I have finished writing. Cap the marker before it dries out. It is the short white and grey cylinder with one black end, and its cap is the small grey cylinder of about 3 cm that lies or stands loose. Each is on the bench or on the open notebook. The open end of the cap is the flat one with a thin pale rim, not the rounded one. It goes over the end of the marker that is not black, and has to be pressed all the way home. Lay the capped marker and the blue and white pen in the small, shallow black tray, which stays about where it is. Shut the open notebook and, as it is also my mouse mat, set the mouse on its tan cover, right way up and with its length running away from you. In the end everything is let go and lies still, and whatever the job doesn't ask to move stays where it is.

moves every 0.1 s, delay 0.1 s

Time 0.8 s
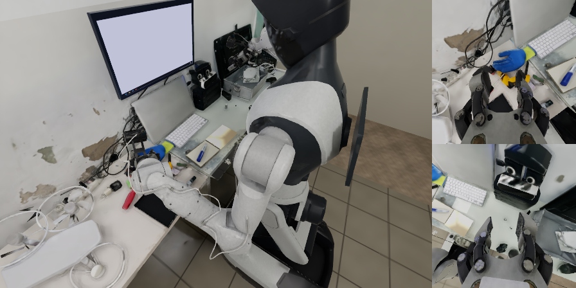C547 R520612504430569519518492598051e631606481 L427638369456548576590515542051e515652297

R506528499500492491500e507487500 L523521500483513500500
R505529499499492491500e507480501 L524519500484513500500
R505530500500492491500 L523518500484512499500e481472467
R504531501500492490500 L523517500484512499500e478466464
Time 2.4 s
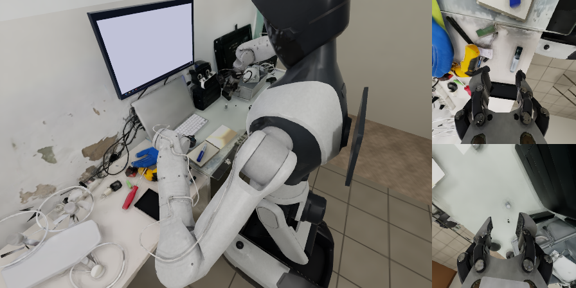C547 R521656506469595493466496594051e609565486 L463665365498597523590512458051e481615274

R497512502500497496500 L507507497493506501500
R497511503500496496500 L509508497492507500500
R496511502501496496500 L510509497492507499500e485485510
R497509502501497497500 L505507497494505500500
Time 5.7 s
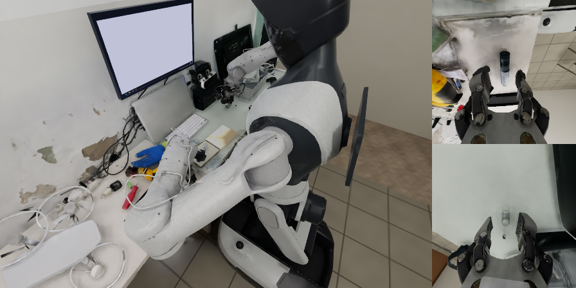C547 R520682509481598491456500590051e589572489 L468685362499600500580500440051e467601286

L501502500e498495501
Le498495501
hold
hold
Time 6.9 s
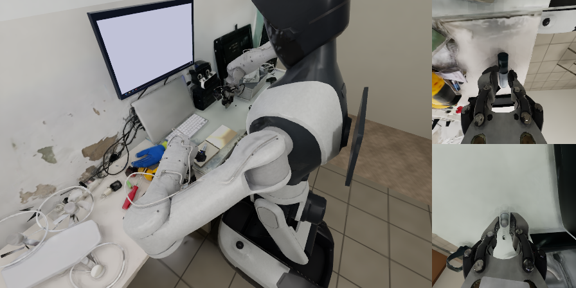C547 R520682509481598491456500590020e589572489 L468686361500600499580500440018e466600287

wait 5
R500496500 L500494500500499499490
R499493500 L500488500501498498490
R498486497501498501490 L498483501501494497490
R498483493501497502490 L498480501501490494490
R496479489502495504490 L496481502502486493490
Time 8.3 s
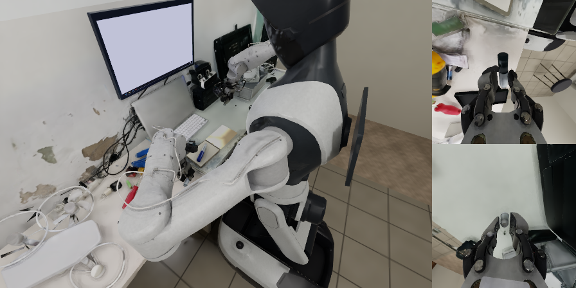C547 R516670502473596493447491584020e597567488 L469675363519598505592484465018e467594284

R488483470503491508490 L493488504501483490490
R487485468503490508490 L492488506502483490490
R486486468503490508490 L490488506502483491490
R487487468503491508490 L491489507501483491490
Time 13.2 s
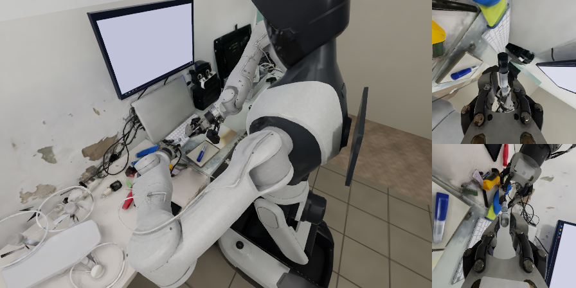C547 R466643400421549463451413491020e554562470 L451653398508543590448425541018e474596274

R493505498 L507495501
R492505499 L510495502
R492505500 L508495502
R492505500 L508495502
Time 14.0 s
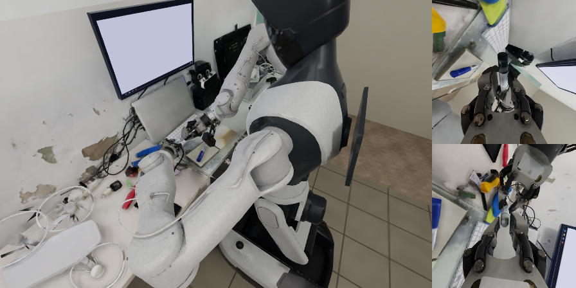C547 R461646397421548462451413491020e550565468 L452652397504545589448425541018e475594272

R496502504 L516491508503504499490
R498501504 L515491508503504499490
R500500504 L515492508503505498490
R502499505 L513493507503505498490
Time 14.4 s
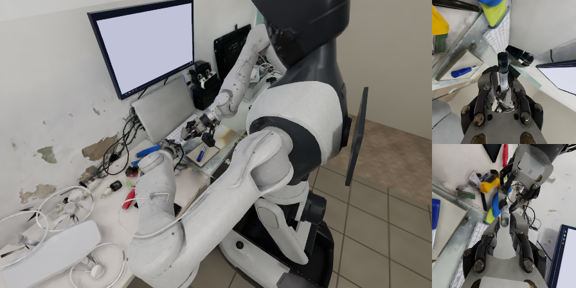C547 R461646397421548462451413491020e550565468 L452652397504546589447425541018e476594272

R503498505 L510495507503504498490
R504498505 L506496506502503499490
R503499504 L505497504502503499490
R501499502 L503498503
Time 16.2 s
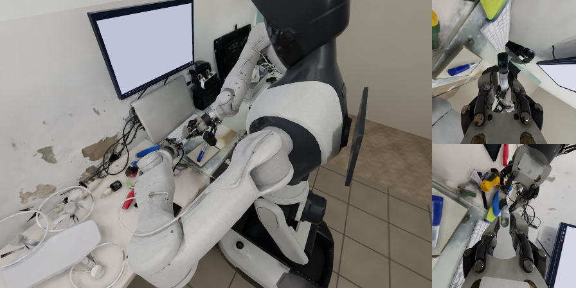C547 R463645398421549463451413491021e551564469 L453651398508543590448425541018e475595273

R500500501500500500515
L494502498
L494502498
L496501498
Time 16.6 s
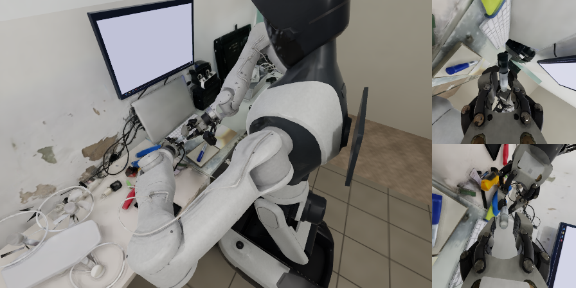C547 R463645399421549463451413491037e551564469 L455651399510543590448425541018e475595273

L498501499
R506497501
R512493504
R518489509498503498500 L497501497499500501490
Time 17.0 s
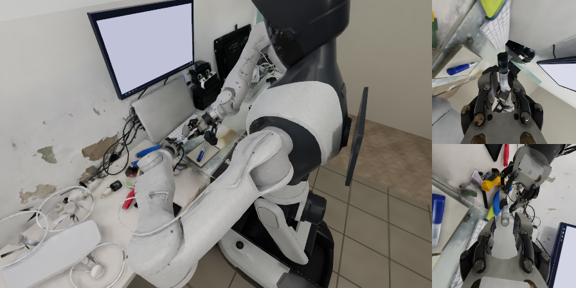C547 R464645399421549463451414491037e553563470 L454651399509543590448425541018e475595273

R521488513496505496500 L494502495
R518492514493507494500 L490502489497503502490
R513496514491508493500 L489502485495505503490
R511499513490509492500 L487501481493506506490
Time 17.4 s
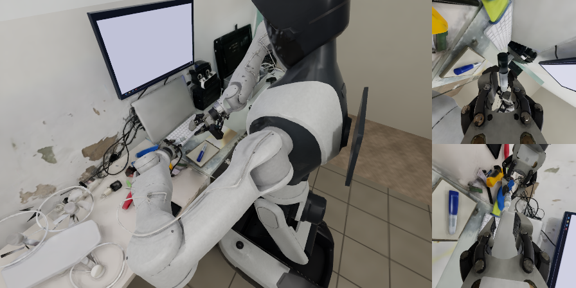C547 R472642404422552465444417502037e561561475 L452652395511546588451426545018e475594272

R510500514490510491500 L488501478492507507490
R511502514489511491500 L488501476491508507490
R511503514488511491500 L490502474490509507490
R512504514488511490500 L490502474490510507490
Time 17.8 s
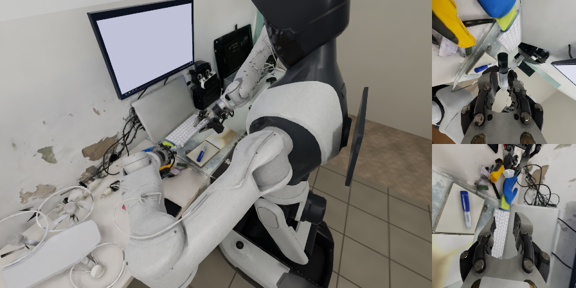C547 R477643410424557469436427524037e568563480 L448654386516559579464429560018e476591271

R512504514488511490500 L491503474490509508490
R512504513488511490500 L491503475489509508490
R512505513488511490500 L493504475489510507490
R512504513489511490500 L492505475490510507490
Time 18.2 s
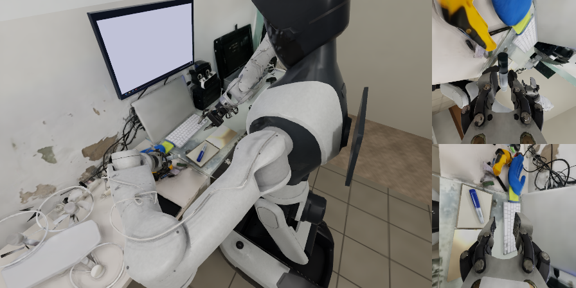C547 R482645416428563470432444546037e576567484 L445656374520572566481437575018e476589270

R513504514489511490500 L493506474490509507490
R513504513488511491500 L494507474490509507490
R513505513488511491500 L494507474489510507490
R513506512489511490500 L494508474489510507490
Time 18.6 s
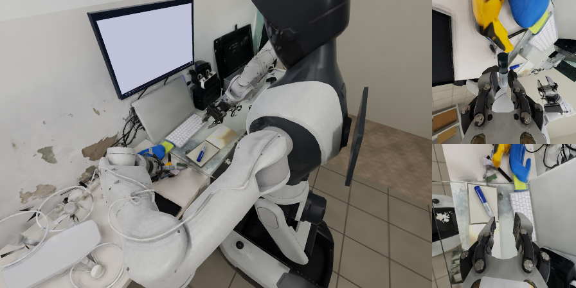C547 R488648422433568470434463566037e583570488 L442659363520584551500448585018e476588270

R513505513489511490500 L494507475490509507490
R513505512488511490500 L495508475490509507490
R513505513488511490500 L495508475489510507490
R513505513489511490500 L496509475489511506490
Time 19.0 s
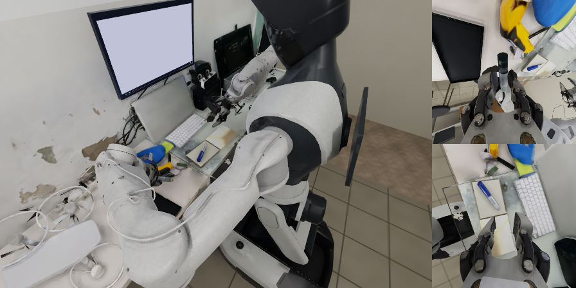C547 R494650426438572469442485580037e591573490 L439662352516593534517463591018e476587270

R513505514489512490500 L496509476490510506490
R514506513488512490500 L496510476490510507490
R515506513488511490500 L496511475489510507490
R513506511490510491500 L498511478490509505490
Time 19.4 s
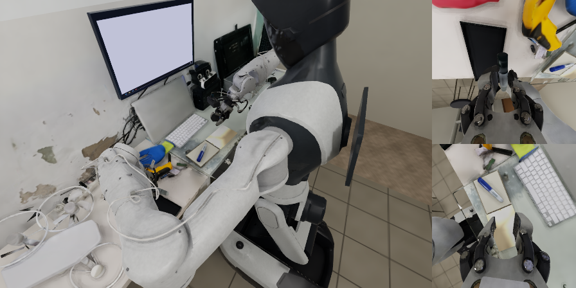C547 R500653431444575466456508589037e599577490 L436666341509598517533481592018e476587270

R511505510491509492500 L498511481492508504490
R510505509492508493500 L498511484494507504490
R509505509493507493500 L499512485494506503490
R509505507493507494500 L500514486495504502490
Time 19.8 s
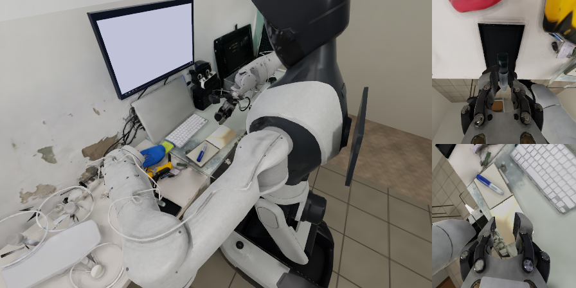C547 R504655435448577463469524592037e604579490 L434670334503600506544493589018e477587269

R508504507494506495500 L501514488497503501490
R507503505495505495500 L501512491498502501490
R506503505495505496500 L501510493
R506503505495505496500 L501509494498501500490
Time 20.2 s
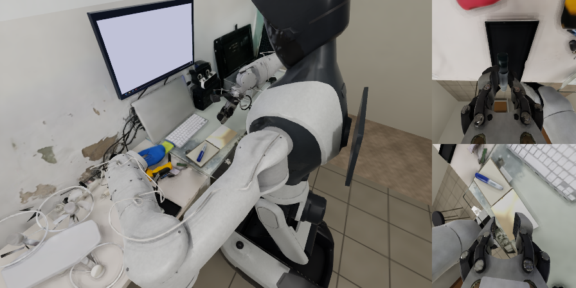C547 R507656437450577460479534592037e608581490 L433674330501600502547498588018e477587269

R506503505496504496500 L501508494
R505503504496504496500 L501508496499501500490
R504502503498503497500 L501506498
R504502504498502497500 L501505498
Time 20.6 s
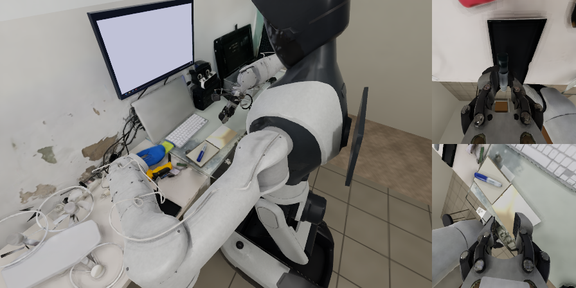C547 R510657438452577459486540591037e610582490 L433677329500600501548499588018e477587269

R505502503496503497500 L501504498
R504502504496504497500 L501505498
R503501502498502498500 L501504498
L502503499
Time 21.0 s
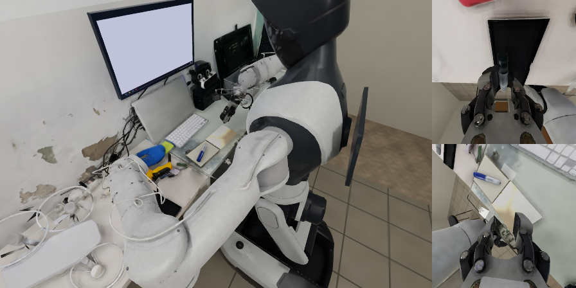C547 R511658439453577457491544589037e612583490 L433678328500600501548499588018e477588269

L502502499
L502502499
L502501499
L501501499
L501501499
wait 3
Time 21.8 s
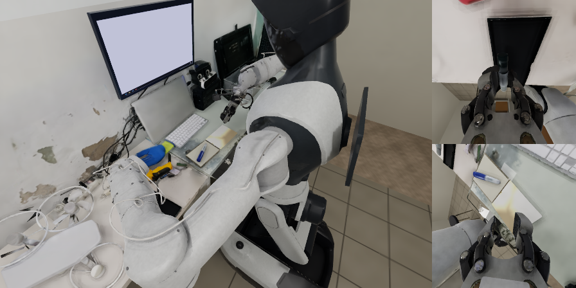C547 R511658440453577457492545589037e612583490 L433678328501600500548499588018e477588269

hold
R506503504495505496500 L501504502
R513506509490510492500 L503509503
R515507511489511491500 L504513504
R514507509490510491500 L504516503
R514508508490510490500 L502514502
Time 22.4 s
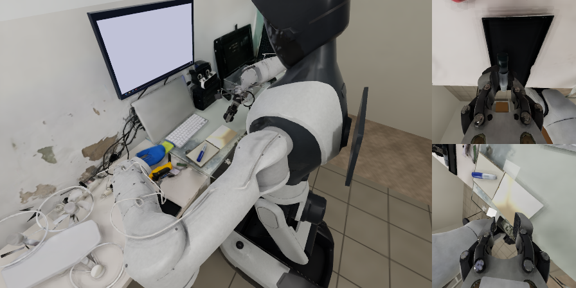C547 R516659442455576453508556583037e617585489 L434682329500600500549500587018e476589270

R515508508489511490500 L501511500
R515508508490510491500 L500505501
R514507507491509492500 L500502501
R508504504494505495500
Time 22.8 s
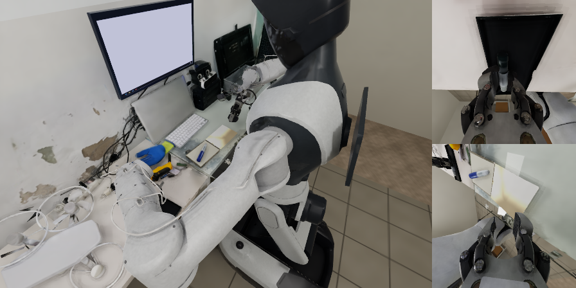C547 R522662445458574448527565571037e621588487 L435685329501600500548500588018e476590271

R507505502495505496500
R507505501495505496500
R508506501495505495500
R507505502496504496500
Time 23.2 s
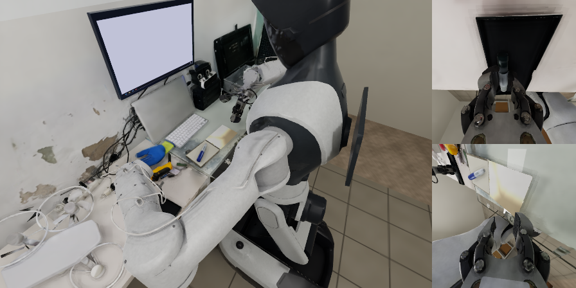C547 R525664446459573445537568563037e624589486 L434686329501600500548500588018e476590271

R504503501497502498500
R503503500497503498500
R504504499496503497500
R505506500496504496500
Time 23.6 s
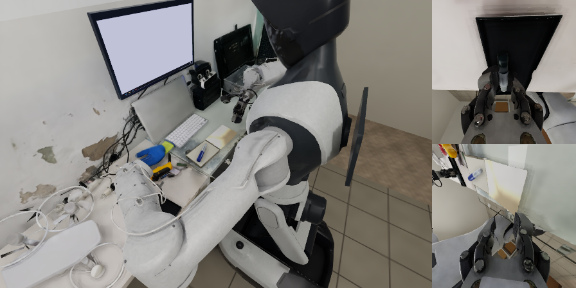C547 R527665447459571443542570558037e625590486 L434686329501600500548500588018e476590271

R505505500496504496500
R503503500498502498500
R501502500
hold
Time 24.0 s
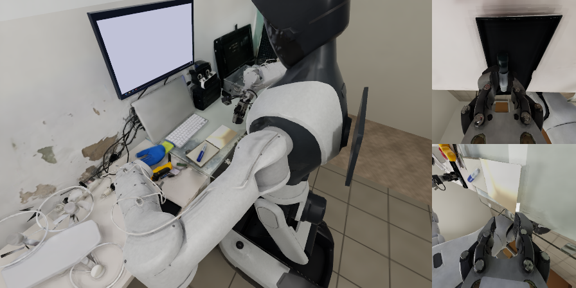C547 R528666447460571442547571553037e626590486 L434686329501600500548500588018e475590271

hold
L501501500499500500514
L501501500499500500513
L501494500500500500511
L500485500
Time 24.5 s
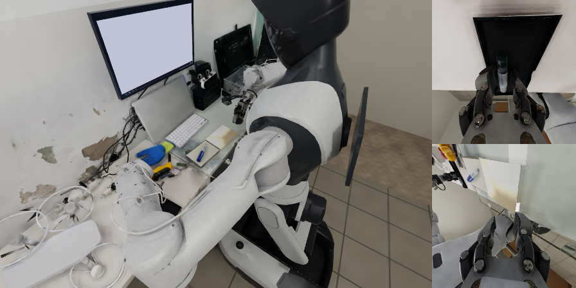C547 R528666447460571442547571553037e626590486 L435686330501600500548500588029e475590271

L500478508500503501500
L501475516501507502500
L504480523502510501500
L506485526502511501500
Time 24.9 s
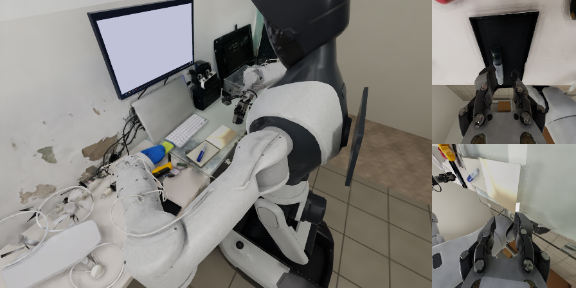C547 R528667447460571442547570553037e626590486 L437679333501600500554500584030e475589271

L509489530502513501500
L512490533502514501500
L514490534501514502500
L514490533502514502500
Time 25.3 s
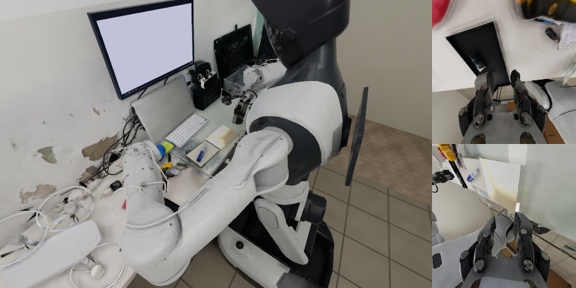C547 R528667447460571442547571553037e626590486 L441675345500600502568498573030e472590275

L515491533502515501500
L515491532501515501500
L516491532502514501500
L516491531502514501500
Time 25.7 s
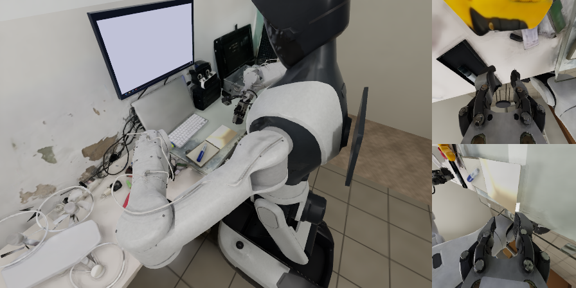C547 R528667447460571442547571553037e626590486 L448673358500600504582498557030e468591281

L516491530502515501500
L517491531502515501500
L517492531501514502500
L517492531501514502500
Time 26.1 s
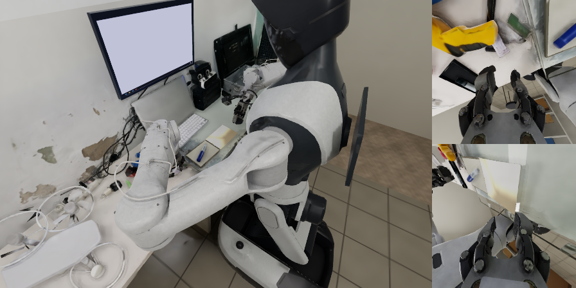C547 R528667447460571442547571553037e626590486 L456670370500600507592497539030e464592289

L518493529502515501500
L518493529502515501500
L518493529501514501500e491492527
L519493529501514501500e491489529
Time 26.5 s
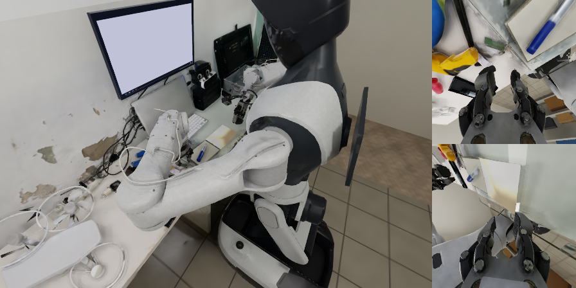C547 R528667447460571442547571553037e626590486 L464668382502600509598497519030e460593299

L516494526501514502500
L516495525501513502500
L515496522501511502500
L513496519501510501500
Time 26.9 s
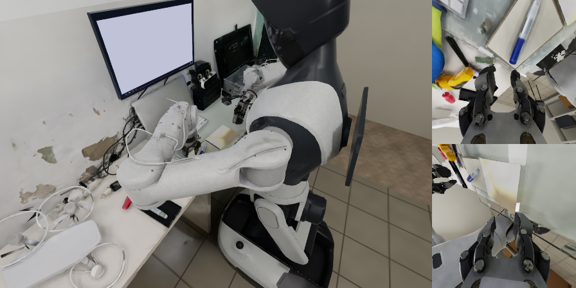C547 R528667447460571442547571553037e626590486 L472666393502599511600498499030e458590310

L512497517501509501500e497488519
L511498516501508501500e498486519
L508499513500507502500
L508500512500506501500
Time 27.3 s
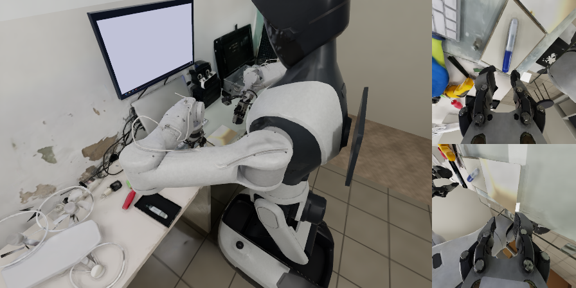C547 R528667447460571442547571553037e626590486 L478666400503599512599498487030e457588317

L504499507500503501500
L503500506501503501500e500490508
L504500506501504501500e500488509
L502500504500503502500
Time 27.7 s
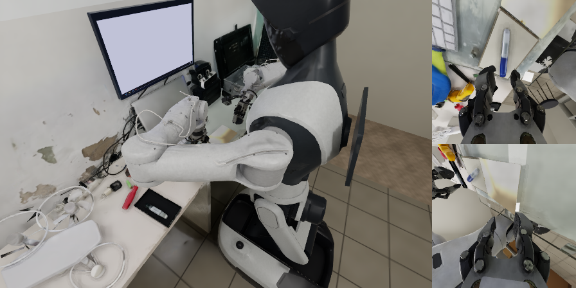C547 R528667447460571442547571553037e626590486 L481666403504599513598498481030e457586322

L501500504500503501500
L502500505500503501500
L503501505500503501500
L503502505500503501500
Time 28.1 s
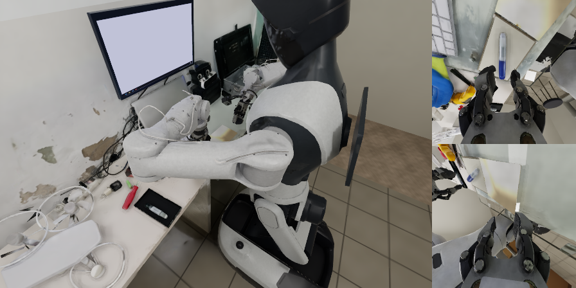C547 R528667447460571442547571553037e626590486 L483667405504599513597499476030e457585324

L502503504500503501500e501492507
L501502502e501491505
L498500500
L498499500
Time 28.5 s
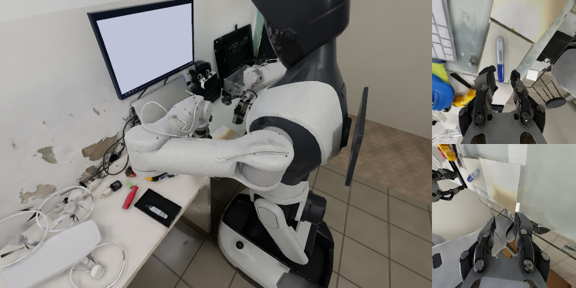C547 R528667447460571442547571553037e626590486 L485668406504599512596499473030e457584327

L498499500
L498498501
L498498501
hold
hold
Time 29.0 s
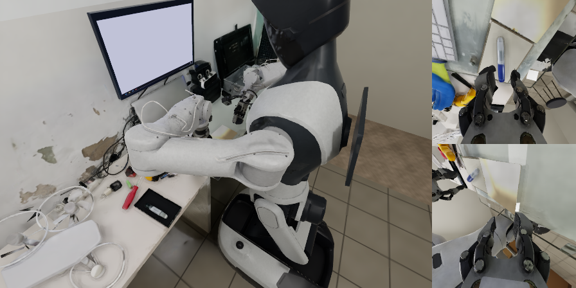C547 R528667447460571442547571553037e626590486 L484668406504599512596500473030e457583327

hold
L498504499501501500520
L497509498501501500520
L498515495500501500512
L498519495
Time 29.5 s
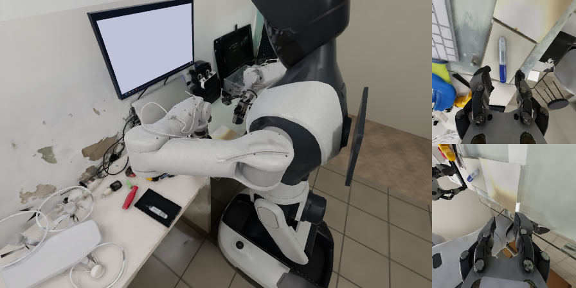C547 R528667447460571442547571553037e626590486 L483669406503599514596501472049e457584326

L498518496
L498516497499501499500
L500510498
L501509498
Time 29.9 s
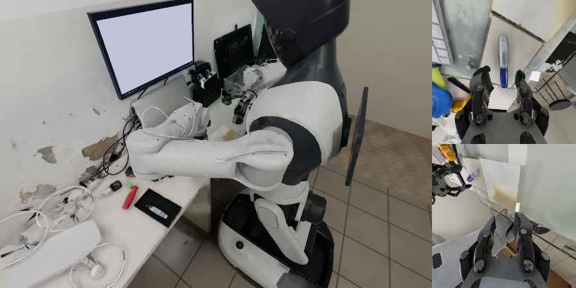C547 R528667447460571442547571553037e626590486 L482675405504599513596500471049e457586326

L501509499
L500510499
L500509499
L501509499
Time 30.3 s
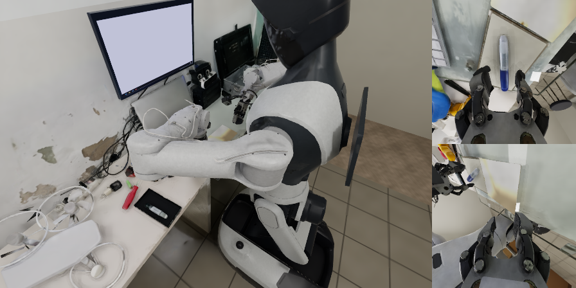C547 R528667447460571442547571553037e626590486 L482678405504599513596500471049e457588327

L502509499
L502507499
L501504499
hold
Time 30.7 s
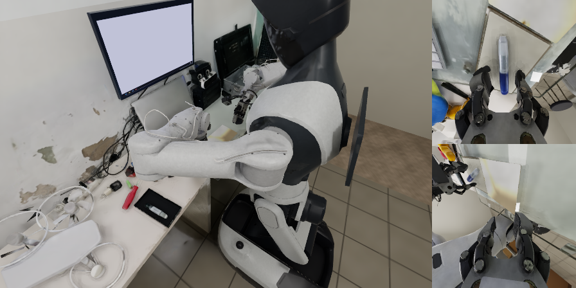C547 R528667447460571442547571553037e626590486 L482681405504599513596500471049e457589327

hold
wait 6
L500500500500500500460
L500501500500500500460
L500501500500500500464
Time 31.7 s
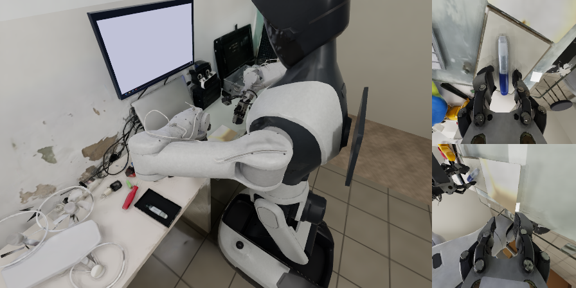C547 R528667447460571442547571553037e626590486 L482681405504599513596500471027e457589327

L500500500500500500483
L500500500500500500483
L500500500500500500483
L499495498
L498489497500498500490
